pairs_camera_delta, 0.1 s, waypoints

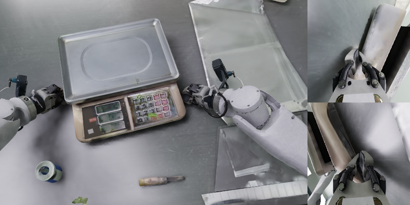R 101 -36 854, -61 -22 76, 54 60 60, 0. L -289 -38 852, 46 -36 81, 36 -76 -54, 0. Camera 798, 0 -38 -92

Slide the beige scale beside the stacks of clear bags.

R: position x=-7 y=+25 z=-21 rotation rx=+0.0 ry=-2.1 rz=+0.0 | L: position x=+32 y=+1 z=-12 rotation rx=+1.5 ry=+3.0 rz=+3.2
